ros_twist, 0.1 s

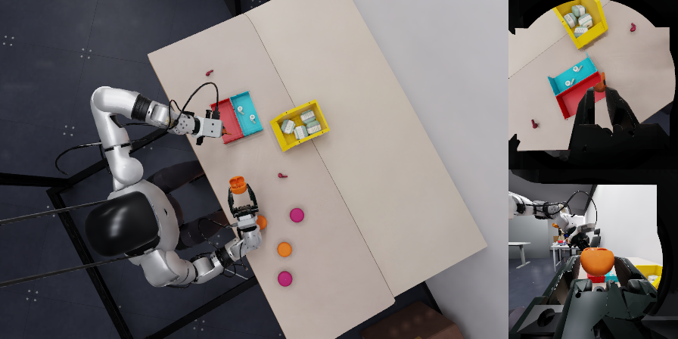R 257 -25 153, 16 95 25, 99 -17 2, 49. L 278 166 121, 62 -23 -75, -52 -84 -17, 16. Camera 290 -60 1077, 3 8 -100, 92 -40 0

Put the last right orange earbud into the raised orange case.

right_twist: {linear: {x: 0.000, y: 0.000, z: 0.000}, angular: {x: 0.00, y: 0.00, z: 0.00}}
right_gripper: {position: 0.006}
left_twist: {linear: {x: -0.003, y: -0.118, z: 0.075}, angular: {x: 0.22, y: 0.19, z: -0.59}}
left_gripper: {position: 0.009}
